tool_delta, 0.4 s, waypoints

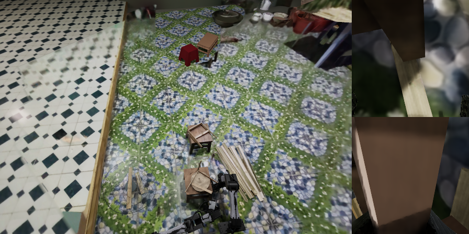R 327 1793 388, -74 63 -22, 65 76 1, 35. L 336 1810 255, 15 76 63, 98 -5 -18, 93. Camera 1897, 0 81 59, 100 0 0

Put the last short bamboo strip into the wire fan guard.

R500478498514502503465 L490492515506504503501
